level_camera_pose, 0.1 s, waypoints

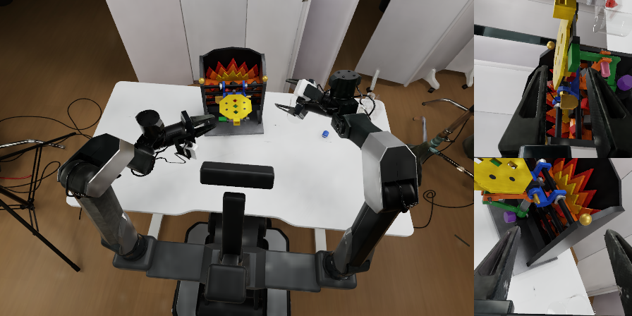R 148 600 568, -77 27 58, 40 -51 77, 72. L -73 652 501, 91 3 42, 5 98 -18, 33. Camera 902, 1 87 50, 100 -1 0
R537650392423527558540449577072 L482663375591503542505598482033

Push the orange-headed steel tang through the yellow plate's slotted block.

R546657393428527563548454575067 L481661374589503545510596473037
